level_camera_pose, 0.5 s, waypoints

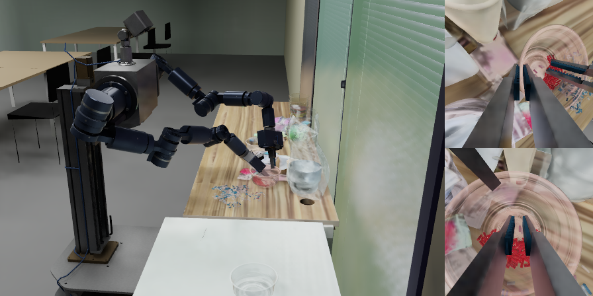R 191 804 1864, 62 73 27, 40 0 -92, 12. L 232 789 1925, 9 89 -44, -58 -32 -75, 5. Camera 854, 0 34 94, 100 0 0
R548701716562573527540500408012 L558697731509589456442468425005

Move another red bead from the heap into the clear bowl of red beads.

R546698714562573527540500408012 L558697731509589456442468425001
